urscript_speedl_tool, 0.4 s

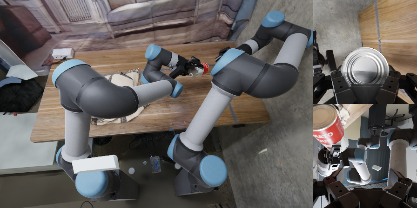R 325 640 582, -83 17 -54, 55 6 -83, 85. L 214 713 618, 85 52 5, -52 85 8, 63. Camera 967, -1 87 50, 100 1 0

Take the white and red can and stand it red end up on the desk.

speedl(in_tool([0.083, -0.139, 0.033, 0.12, -0.51, 0.09]), a=5) # right
rq_move(0) # right
speedl(in_tool([0.010, -0.006, -0.063, 0.15, 0.02, 0.28]), a=5) # left
rq_move(185) # left
